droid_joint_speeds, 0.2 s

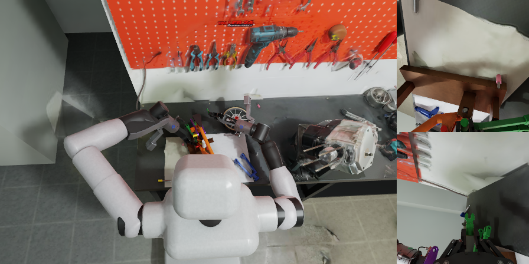R joints 13 27 -12 -95 106 46 -14, 515 -60 142, 54 81 -25, 11 -36 -93, 13. L joints -98 39 116 -91 99 -39 37, 392 38 104, -11 -56 -82, 90 28 -32, 14. Camera -117 42 1152, 47 -3 -88, -5 -100 1

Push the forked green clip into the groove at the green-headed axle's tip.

[-0.56, 0.07, 0.39, -0.55, 0.96, -0.20, -0.81, 1.00, 0.00, 0.00, 0.00, 0.00, 0.00, 0.00, 0.00, 1.00]
